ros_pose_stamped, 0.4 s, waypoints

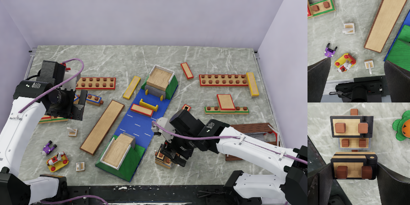R 138 -107 89, 16 42 -89, 91 -41 -3, 63. L 246 272 189, 40 -6 -91, -17 -99 -1, 86. Camera -189 9 974, 52 -4 -85, -2 -100 3
right_pose: {position: {x: 0.1380, y: -0.1074, z: 0.0894}, orientation: {x: -0.820, y: -0.524, z: -0.185, w: 0.136}}
right_gripper: {position: 0.0635}
left_pose: {position: {x: 0.2465, y: 0.2722, z: 0.1889}, orientation: {x: 0.975, y: -0.083, z: 0.208, w: 0.014}}
left_gripper: {position: 0.0855}

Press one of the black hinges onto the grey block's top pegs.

right_pose: {position: {x: 0.1410, y: -0.0990, z: 0.0812}, orientation: {x: -0.817, y: -0.520, z: -0.211, w: 0.134}}
right_gripper: {position: 0.0226}
left_pose: {position: {x: 0.2467, y: 0.2722, z: 0.1889}, orientation: {x: 0.975, y: -0.083, z: 0.208, w: 0.014}}
left_gripper: {position: 0.0863}
